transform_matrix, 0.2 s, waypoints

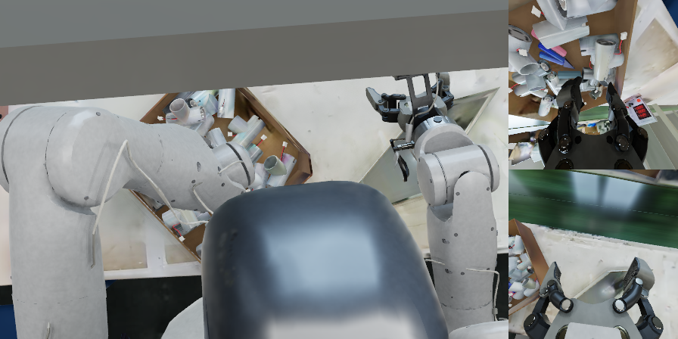R 453 -251 205, 79 10 -60, 15 -99 3, 121. L 303 141 102, 6 25 -97, -45 87 20, 41. Camera 126 32 1257, 18 -1 -98, -8 -100 0
right matrix: 0.591 0.148 0.793 0.453 0.114 -0.988 0.100 -0.251 0.799 0.032 -0.601 0.205; gripper: 0.121
left matrix: -0.891 -0.451 0.059 0.303 -0.424 0.870 0.253 0.141 -0.165 0.200 -0.966 0.102; gripper: 0.041

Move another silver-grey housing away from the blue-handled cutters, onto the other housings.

left matrix: -0.891 -0.451 0.057 0.302 -0.425 0.870 0.251 0.141 -0.163 0.199 -0.966 0.102; gripper: 0.042
